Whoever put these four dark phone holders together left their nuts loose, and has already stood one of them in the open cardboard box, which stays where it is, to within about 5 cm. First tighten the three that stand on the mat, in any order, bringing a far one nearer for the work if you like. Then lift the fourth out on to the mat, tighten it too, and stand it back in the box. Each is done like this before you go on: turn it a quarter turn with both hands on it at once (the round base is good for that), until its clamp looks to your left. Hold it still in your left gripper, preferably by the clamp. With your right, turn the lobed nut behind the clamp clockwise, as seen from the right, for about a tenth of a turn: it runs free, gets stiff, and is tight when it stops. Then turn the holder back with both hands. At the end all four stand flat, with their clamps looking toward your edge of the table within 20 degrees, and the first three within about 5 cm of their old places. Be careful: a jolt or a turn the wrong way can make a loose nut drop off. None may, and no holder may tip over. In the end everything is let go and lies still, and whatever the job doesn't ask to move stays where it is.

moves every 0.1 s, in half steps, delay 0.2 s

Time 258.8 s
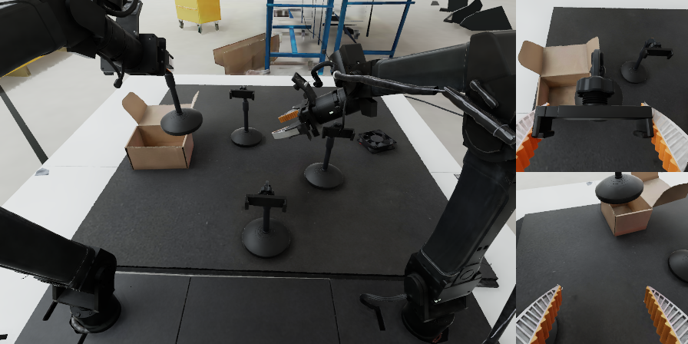C540 R511582392417551521526502597070 L446551397509558581600498491073

R478508513502494501500 L547552470481482510490
R474512520502494501500 L547548474483482511490
R452524534502488501500 L547554481485482512490
R431528543504484501500 L546560489487482512490
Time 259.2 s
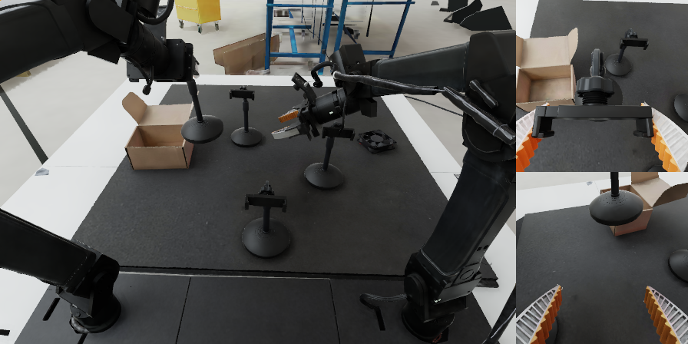C540 R511583392417551521526503597070 L459552391511560579599496489073

R426526546508482503500 L535562491489482513490
R426530541509482503500 L527576497491482514490
R424532539509482503500 L521588501493484514490
R431528537509484503500 L513594505493484514490
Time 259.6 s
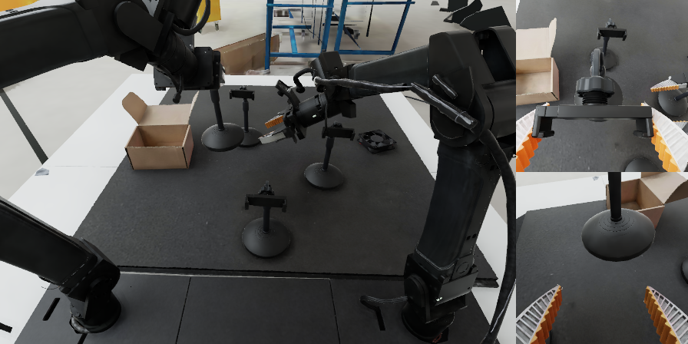C540 R502589396416553514520506598070 L472555388514562578599494488073

R442522530509486503500 L504614508492484516490
R456516522509490503500 L497622509495486515490
R461512520509490503500 L492624510496486516490
R469508516509492503500 L488614509496486516490
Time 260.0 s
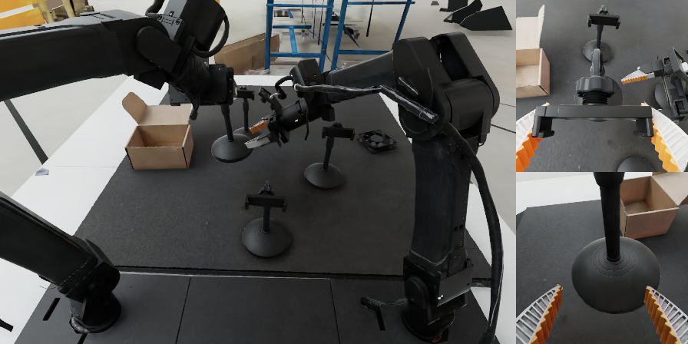C540 R494595399416553508513506599070 L476563387514563577599493488073

R478504515507494505500 L487596508499488515490
R483502511507496505500 L485586507499488515490
R485500512507496505500 L483580507499488515490
R485502512506496502500 L480576503496488516490
